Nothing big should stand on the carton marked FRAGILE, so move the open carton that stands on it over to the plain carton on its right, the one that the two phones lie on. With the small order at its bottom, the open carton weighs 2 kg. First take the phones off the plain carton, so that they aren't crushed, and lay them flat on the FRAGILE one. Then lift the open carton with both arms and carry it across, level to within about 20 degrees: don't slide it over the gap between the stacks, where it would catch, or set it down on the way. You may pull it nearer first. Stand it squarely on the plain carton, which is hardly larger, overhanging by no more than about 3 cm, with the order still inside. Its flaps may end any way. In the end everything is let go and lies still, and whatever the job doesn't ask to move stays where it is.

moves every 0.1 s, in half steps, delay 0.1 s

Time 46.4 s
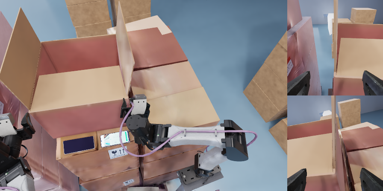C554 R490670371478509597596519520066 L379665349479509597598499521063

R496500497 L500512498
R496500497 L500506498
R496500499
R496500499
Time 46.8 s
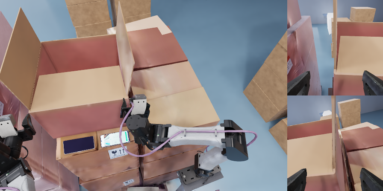C554 R490670371478509597596519520066 L379667348480510598598499520063

R496500499
R496500499
R496500499
R496500499
hold
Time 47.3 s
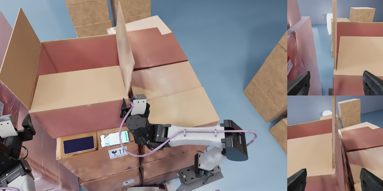C554 R490670371478509597596518520066 L379667348480509598598500520063

hold
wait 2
R492498523512502504500 L494500527512500504500
R487496549525506508500 L488500553525500506500
R483500572535508509500 L482500578537502508500
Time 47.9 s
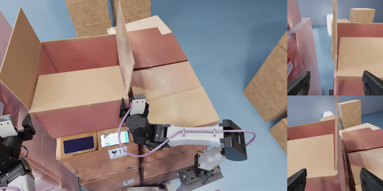C554 R489669372478506597596519520066 L379668350481507598598501519063

R485502585541508510500 L481488588545500511500
R489486557533502511500 L485462558541498512500
R492472553526498514500 L488444555537496512500
R494466556520496513500 L489440557531496511500
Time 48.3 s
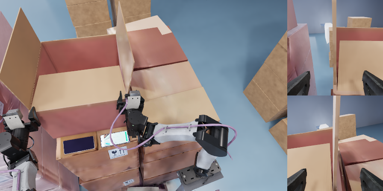C554 R486673385485493599597516516066 L376674363483496598599500517063

R490476553515496508500 L488454555523496508500
R485488556510494503494 L487462557516496502500
R483492548508492503494 L487462549514496502500
R483494546506492503500 L486462551512496502500
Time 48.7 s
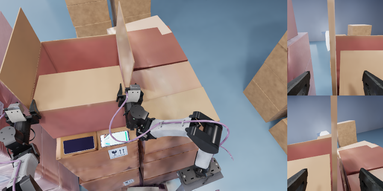C554 R485671393487486598597519516062 L374672371483488598598502518063

R486498542504492503500 L489472547508498501500
R488500528502492500500 L493480533506498499500
R487504520502492500494 L494482527506498499490
R487510518500494500494 L496484526506498499490
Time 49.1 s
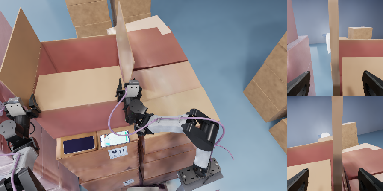C554 R484670398486484598597520517059 L373671376482486597598502518061

R487516520 L496486528506498499495
R491516521 L496488528
R493514521 L496486526
R493512521 L496486526
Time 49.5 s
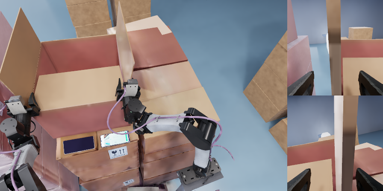C554 R483671400486485598597519517055 L372672379482486597598502518054

R493508517500494502500 L496484524
R494506513502494502500 L499482518
R495504509502494502500 L500482514
R495504507 L500480512
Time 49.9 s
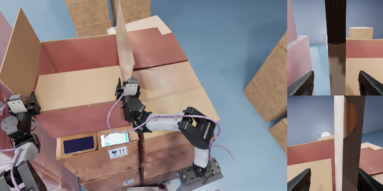C554 R482672402486485598597519517055 L372672381482486597598502518054

R497502508 L500480512
R497502508 L500482512
R499500508 L500482512
R499500508 L500484510
R499500508 L500484510
R499502508 L500484512
R499500508 L500484512
R499502506 L500484512
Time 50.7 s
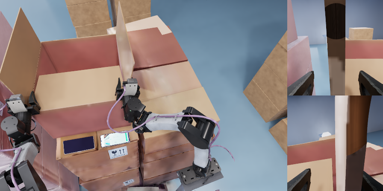C554 R482672402485485598597519518055 L372672381482486597598502519054

R497502504 L500484512
R497502504 L500484512
R497502504 L501486508
R497502504 L499492504
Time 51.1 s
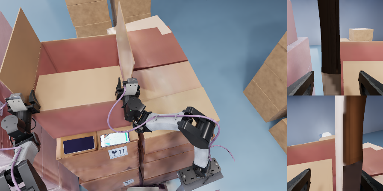C554 R482672402485484598597519518055 L372671382482484597598502519054

R497502504
R499502504
hold
hold
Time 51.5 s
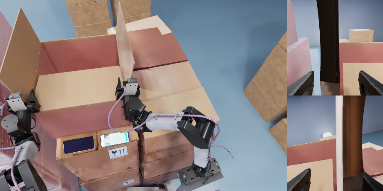C554 R482672403484484597596519519055 L372670382482484597598502519054

hold
hold
R499506504500500500481 L499504504500500500482
R499508506498500500481 L499506508500500500482
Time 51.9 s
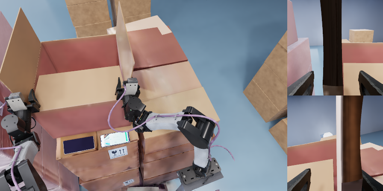C554 R482672403484484597596520519051 L372670382481484597598501519049

R499512510498500498472 L498510512500500500473
R499512510498500498481 L498508512500500500482
R493510507500498498471 L499504508500500502473
R485510504500492498480 L497508506498498502480
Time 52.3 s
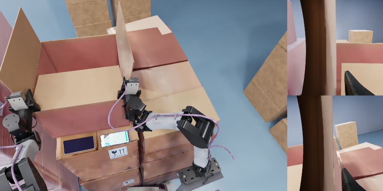C554 R483673404487484598597520516015 L372671384481483597598500519014

R483508504500492500492 L501508506497502504492
R486506500501492496500 L503508507
R486506500501492496500 L505508507
R486506500501492496500 L505508507
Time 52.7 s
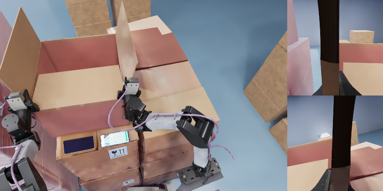C554 R483673404488484598596522516005 L371671383481483597598500520004

R488484502506492501496 L505480507505500507497
R490464502511490508496 L507452505514500512497
R492434499518490517496 L511414496526500518497
R497406493524488526496 L516376486539498526497
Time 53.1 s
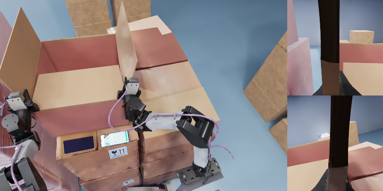C554 R483673404487484598596523516005 L371671384481483597598500520004

R504374486531488533496 L522342473550498532497
R513344480538486542497 L528306460561498538497
R523310471547484554497 L536278447568496543497
R532278460555484563497 L542250436578496546497
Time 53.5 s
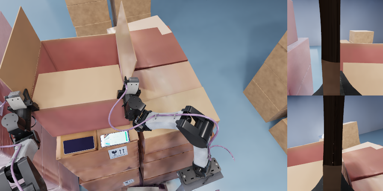C554 R483673405486484598596523517004 L370670384481483597598500519004

R541254454562482570497 L545230428584496549497
R551230445567482577497 L549210418589496552497
R556218438569482581497 L554194411595496555497
R563206433572482584497 L557180403599496557497
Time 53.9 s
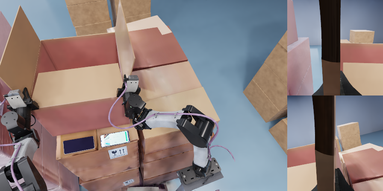C554 R482671406485483597596522519004 L370669385480484597598499520004

R568204427572482584497 L560176398599496557497
R570204424570482585497 L562176394599496557497
R573210420568482583497 L565184390597496557497
R575216418566482583497 L566188387595496557497
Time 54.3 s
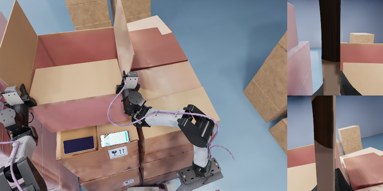C554 R482665407485479597596522520004 L369664386480481596598499520004

R579222419564482583497 L568194385593496556497
R579224417564482583497 L568194385593496556497
R579224417564482585497 L568196385593496556497
R582224415564482585497 L570194383595496557497
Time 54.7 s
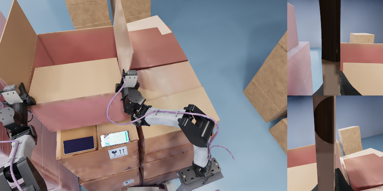C554 R481664408485480597596521520004 L369663387480481596598499520004

R582224415566482587497 L570194383595496557497
R582224413566482587497 L571194381597496557497
R582222413566482587497 L571192381596496559497
R582222413566482587497 L571192381596496559497
R582222413566482587497 L571192381596496559497
R582224413566482587497 L571192381596496559497
R582222413566482587497 L571192381596496559497
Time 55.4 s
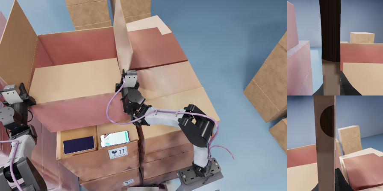C554 R481664408485480597596520519004 L369663387480482596598499520004

R584228414566482587497 L571196381597496557497
R584236414564482585497 L571210381595496557497
R582246415562482584497 L568228383591498554497
R579258417560482582497 L566244387589498552497
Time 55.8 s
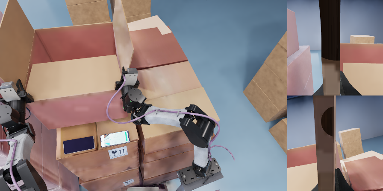C554 R481659408485477596595522520004 L370656386480478596598501520004

R579266419559482580497 L565256390585498551497
R579268419557482579497 L565260390585498551497
R577270419557482579497 L565260390585498551497
R577268419557482579497 L565260390585498551497
R579268419557482579497 L565260390585498551497
R585268420557482579497 L557260389585498551497
R593270423557482579497 L549264388586498549497
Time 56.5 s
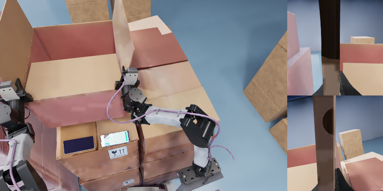C554 R482658408485476596595523521004 L370654386480477595598501520004

R591272423557482577497 L549272390584498549497
R588278424555484575497 L546284394582498547497
R584286424554482573497 L546292398580498546497
R582290425554484573497 L545298400580498546497
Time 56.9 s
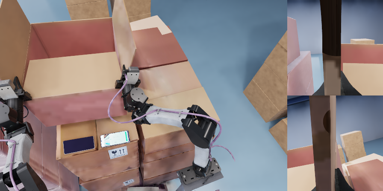C554 R482655407485474595594525522004 L371650385481474595598503520004

R582292425554484573497 L545300402578498546497
R582292425554482573497 L545300402578498546497
R582292425554484573497 L545300402578498546497
R582292425554484573497 L545300402578498546497
R582292425554482573497 L545302402578498546497
R582294427552484571497 L547304402578500546497
R582296427552484571497 L545312404576500544497
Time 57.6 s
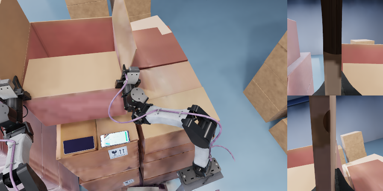C554 R483655407485473595594526522004 L371648384481473595598503520004

R580300427550484568497 L544320408575500542497
R577304429550484568497 L542328411575500542497
R577306429549484566497 L541332413573500541497
R577306431549484566497 L541334413573500541497
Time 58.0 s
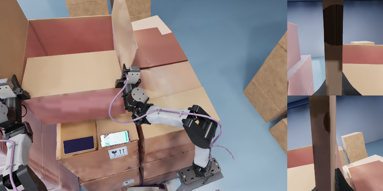C554 R483653406485472595594527523004 L371646384482471594598504520004

R577306431549484566497 L541334413573500541497
R577306431549484566497 L541334413573500541497
R577306429549484566497 L541334413573500541497
R577306429549484566497 L541334413573500541497
R575310430549484566497 L541338413573500541497
R575314432549484564497 L539342417571500541497
R573320434547486564497 L539348419569498541497
R570322436547486562497 L536352421569498541497
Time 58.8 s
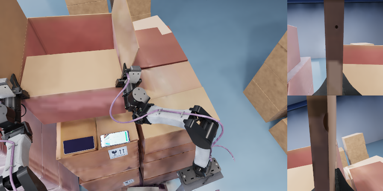C554 R484651405485470594593528524004 L372644383482470594598504520004

R570324436547486562497 L536354421569498539497
R570324436547486562497 L536356421569498539497
R570324436547486562497 L536356421567498538497
R570324436547486562497 L536356421567498538497
R570324436547486562497 L536356421567498538497
R570328438545486561497 L536358422567498538497
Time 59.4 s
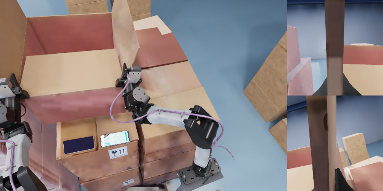C554 R484651405485470594593529524004 L372643382482469593598504520004

R568338439544486559497 L536362424565498540497
R563356445542488555497 L533372428563498540497
R558378452539488550497 L530384434559496539497
R551394457536488546497 L528396437555496539497
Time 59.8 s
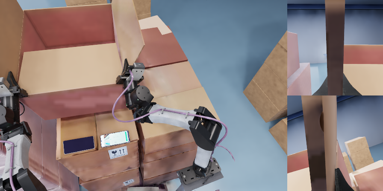C554 R486642403486465593590534526004 L373637381483463591598503519004

R548404461534490542497 L525404439553494538497
R548406461532490541497 L525406441551494538497
R548406461532490541497 L525406441551494538497
R554406464531490539497 L528414448548496533497
R559406469529492537497 L533422454544496529497
R575404475527492534497 L546428464541496524497
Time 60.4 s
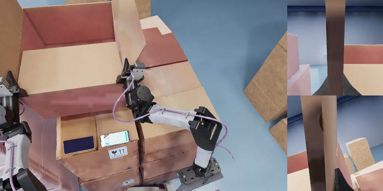C554 R486641403487464592590535527004 L374637380483462591598503519004

R590406483525494534497 L558436474537496520497
R610410492523496534497 L577442485534496517497
R624418496521498534497 L588452493530496515497
R637428502521500534497 L599464501524496514497
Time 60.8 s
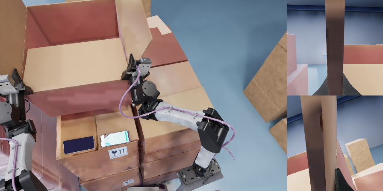C554 R493636405486464592590535527004 L380635383482462591598500519004

R644434508519502533497 L604476508519498511497
R649434506521502536497 L608476508517498511497
R651430505523504536497 L608474508517498509497
R652428501525506534497 L610468507519500509497
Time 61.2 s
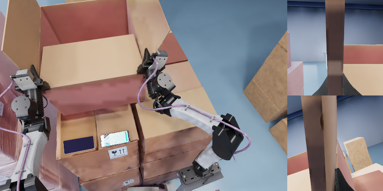C554 R509635410484467593590534527004 L396636387480466592598499521004

R652422497529510535497 L611460505523500508497
R653416493533512533497 L611452501525502508497
R651410488538514532497 L609444498529504506497
R650406484540516530497 L609446502529506506497
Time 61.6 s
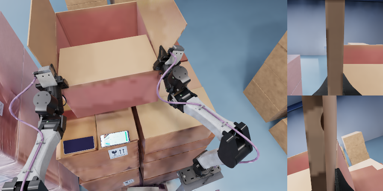C554 R525637417481474595590534527004 L413638390477473593597498523004

R648404482544518527497 L610452508530510504497
R647404480547520523497 L613464517530512504497
R646408482547524521497 L615480527528516502497
R646414484548526517497 L618494536524516502497
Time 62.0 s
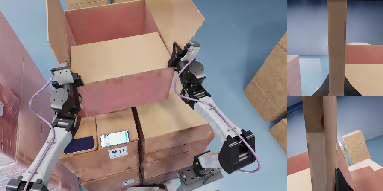C554 R540635420479474594589535529004 L428634390475473593597500525004

R646416484549528513497 L620502538522518499497
R647414480549528509497 L624506537522518501497
R646408473551528508497 L624508533522520501497
R642412469554530506497 L625518527520520503497
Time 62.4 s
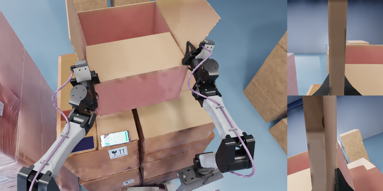C554 R555637423479477595589535528004 L443636394475475594597500525004

R639418464556530504497 L626530525519520505497
R635426462556530502497 L626540521517520507497
R636430460557530500497 L629548519515522506497
R634432457557532498497 L629554515513522508497
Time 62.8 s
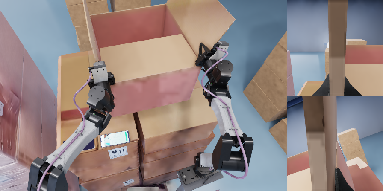C554 R570640423479479596590535527004 L458640395476477594597499525004

R630434459555532496497 L627558513511522510497
R630438459553532496497 L630562511510522512497
R629444463552534494497 L632568510508522513497
R633456465550534493497 L637574506508524515497
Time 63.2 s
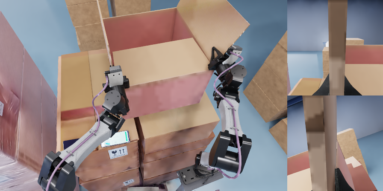C554 R584644421480479596590535526004 L472644393476477594597499524004

R636470470544534492497 L641584505504524517497
R636480472541534494497 L641590503503524519497
R638486472537536494497 L641594503501526520497
R629486473537538494497 L635592504501528522497
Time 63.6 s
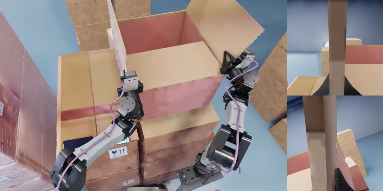C554 R598648418480478596590535527004 L486648390476477594597499524004

R625486476535540495497 L629590505501528522497
R616484479535540495497 L620586510502530525497
R610484480535542497497 L614584511502530525497
R602482483533542497497 L603584516502530525497
